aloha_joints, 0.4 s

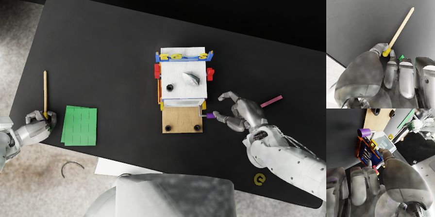R joints 100 -44 -57 93 -44 -44 11, 430 -105 108, 8 72 -69, -99 14 3, 39, tips -49 -71 199, -46 -120 199, -24 -78 96, -5 -82 91, 16 -87 80. L joints -9 -52 75 61 112 -49 -34, 271 509 11, 77 23 -60, 31 -95 2, 12, tips -41 84 193, -42 104 193, -25 77 99, -5 79 94, 14 83 85. Camera 245 48 1012, 15 4 -99, 24 -97 0
[-0.161, -0.904, 1.314, 1.056, 1.960, -0.857, -0.602, 0.13, -0.041, 0.084, 0.193, -0.042, 0.104, 0.193, -0.025, 0.077, 0.099, -0.005, 0.079, 0.094, 0.014, 0.083, 0.085, 1.748, -0.761, -0.992, 1.626, -0.773, -0.761, 0.199, 0.42, -0.049, -0.071, 0.199, -0.046, -0.120, 0.199, -0.024, -0.078, 0.096, -0.005, -0.082, 0.091, 0.016, -0.087, 0.080]

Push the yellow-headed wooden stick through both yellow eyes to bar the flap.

[-0.161, -0.905, 1.315, 1.059, 1.964, -0.857, -0.598, 0.27, -0.044, 0.079, 0.195, -0.043, 0.108, 0.195, -0.025, 0.077, 0.099, -0.005, 0.079, 0.094, 0.014, 0.083, 0.085, 1.748, -0.761, -0.992, 1.626, -0.773, -0.761, 0.199, 0.46, -0.049, -0.072, 0.199, -0.046, -0.119, 0.199, -0.024, -0.078, 0.096, -0.005, -0.082, 0.091, 0.016, -0.087, 0.080]
